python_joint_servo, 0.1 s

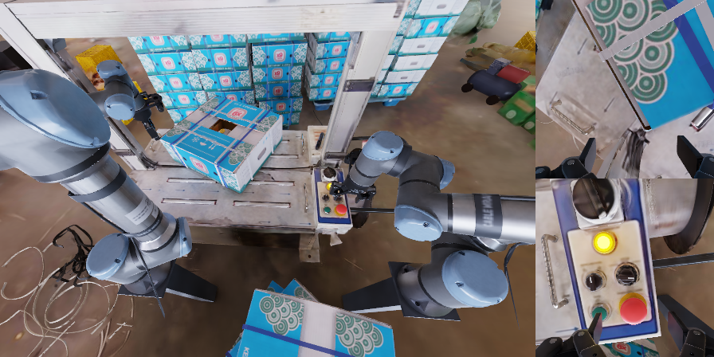R joints -23 -72 -138 -58 85 74, 270 -244 121, 9 0 -100, -13 -99 -1, 75. L joints -64 -95 -109 -54 92 80, 548 597 193, 16 11 -98, -80 -57 -19, 87. Camera -115 3 757, 59 7 -80, 7 -100 -4
right.servo_j([-0.406, -1.263, -2.406, -1.010, 1.488, 1.290])
right.gripper.move(0.075)
left.servo_j([-1.126, -1.666, -1.903, -0.948, 1.607, 1.388])
left.gripper.move(0.087)

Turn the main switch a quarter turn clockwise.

right.servo_j([-0.422, -1.278, -2.410, -0.961, 1.485, 1.213])
left.gripper.move(0.088)
